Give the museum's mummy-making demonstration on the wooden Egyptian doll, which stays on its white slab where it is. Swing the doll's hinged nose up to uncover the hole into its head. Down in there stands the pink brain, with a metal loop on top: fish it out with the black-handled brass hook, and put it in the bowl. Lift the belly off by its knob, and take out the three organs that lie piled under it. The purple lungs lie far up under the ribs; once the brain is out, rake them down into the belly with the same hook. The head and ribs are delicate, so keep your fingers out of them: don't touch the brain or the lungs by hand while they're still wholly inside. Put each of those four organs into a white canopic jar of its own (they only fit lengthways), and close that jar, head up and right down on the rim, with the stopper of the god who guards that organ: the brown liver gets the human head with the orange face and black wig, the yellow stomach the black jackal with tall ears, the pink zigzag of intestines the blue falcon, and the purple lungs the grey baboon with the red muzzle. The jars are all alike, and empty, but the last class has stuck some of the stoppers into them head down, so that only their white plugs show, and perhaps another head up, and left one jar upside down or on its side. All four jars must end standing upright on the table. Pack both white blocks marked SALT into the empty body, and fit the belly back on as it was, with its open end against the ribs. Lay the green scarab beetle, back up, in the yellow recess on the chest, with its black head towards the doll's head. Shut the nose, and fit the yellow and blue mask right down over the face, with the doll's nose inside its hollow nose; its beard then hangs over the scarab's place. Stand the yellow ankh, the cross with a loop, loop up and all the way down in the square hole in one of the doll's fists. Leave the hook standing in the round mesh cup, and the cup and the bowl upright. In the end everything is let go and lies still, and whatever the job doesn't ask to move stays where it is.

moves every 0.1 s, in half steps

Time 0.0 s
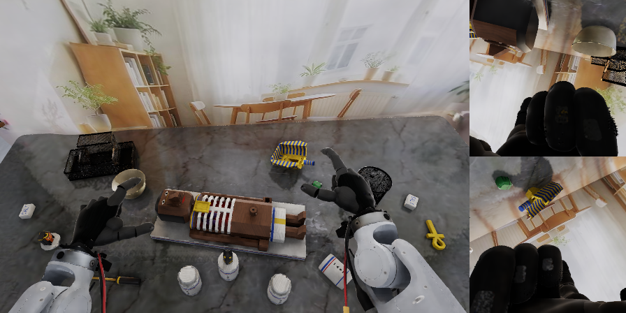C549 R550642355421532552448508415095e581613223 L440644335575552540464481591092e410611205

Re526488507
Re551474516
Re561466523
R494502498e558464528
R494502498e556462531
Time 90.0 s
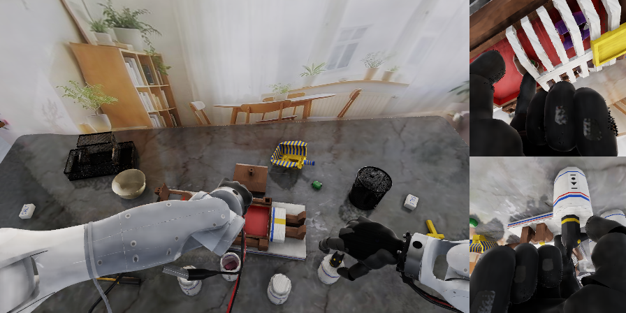C549 R553654309453586479540500408036e620558238 L499662339518596477499524597032e417592280

L499504497
L499504497
L499504497
L499504497
L498504496
L498504496
L499504497
R500476500 L510504495499512502500
R499452502 L523504493499522502500
R500436504 L530504491498526499500
R500434504 L531504489498528499500
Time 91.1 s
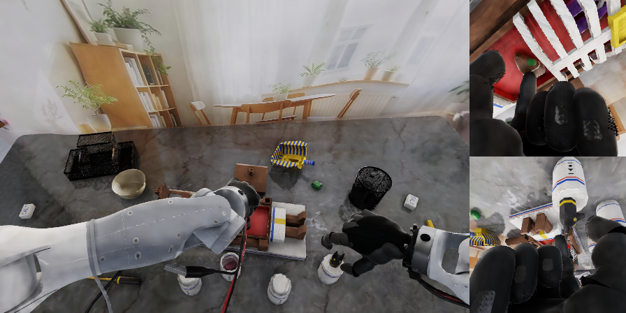C549 R553645308453585478540499409036e621555234 L504662339514596475514524596031e418591281

R481452497504504493500 L530506491499528502500
R459466490506506487500 L531506492499526502500
R435486475505506484510 L519506493499516502500
R429502474507506481510 L505504496499508502500
R439510473504504486505 L499502497
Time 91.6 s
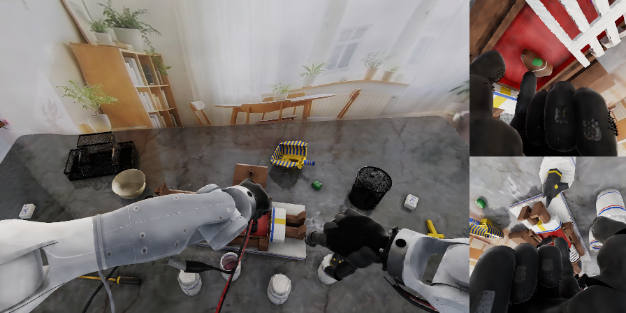C549 R542641306465593487534499406045e621554233 L509663338509596472529524593031e420590282

R438510470503504488507 L498492499
R443514473505506484506 L498484499
R438510470503502488500 L499480502
R462506478500500493500 L502486504
R470506483500502496500 L502480504501500498512
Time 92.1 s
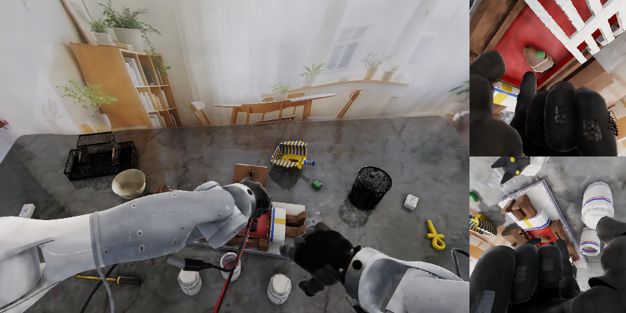C549 R531644302475597492530500405050e620560241 L509660337509596472529525592033e419589283

R474508488503504492500 L501474503501500498512
R469508482502502494500 L501470503501500498505
R474506486500502496500 L501476503
R480506487 L502480504
R483504489500500496500 L501482503
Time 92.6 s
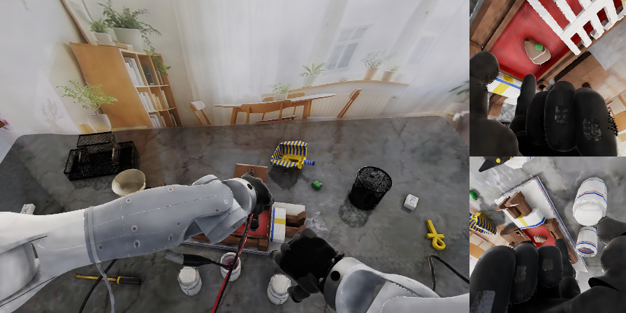C549 R526645300481598495528500404050e617565246 L509656337509595472529525592040e418587283

R487504491 L501482503
R483504489499502497500 L501482503
R485504490500502496500 L501482503
R487502491 L500488504
R494502494 L500494504
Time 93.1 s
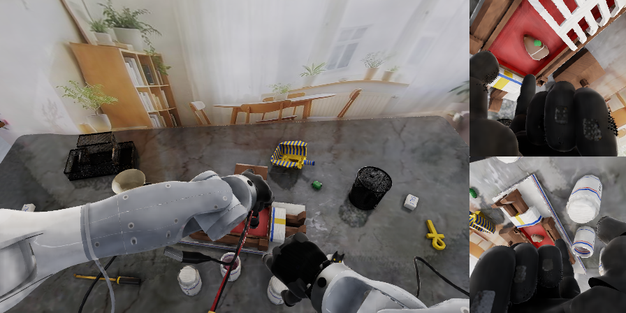C549 R523646298484599496528500404050e615568249 L509653337509595472529525592040e417586284

L501496503
L501496503
L501496503
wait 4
R500516500
R500530500
R501526498
R501520498
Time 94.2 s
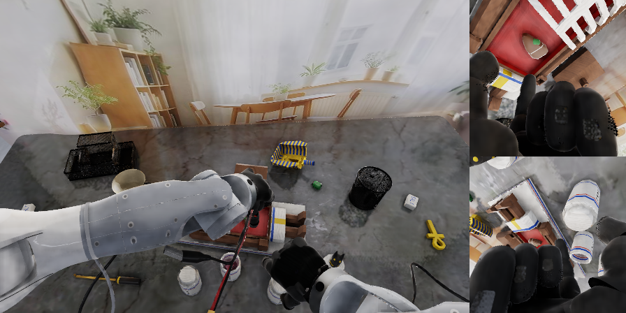C549 R523650298484599495527500404050e614570250 L509652338509596472529524593040e417586284

R500520500
R500522500
R500518500
R500516500
R500514500
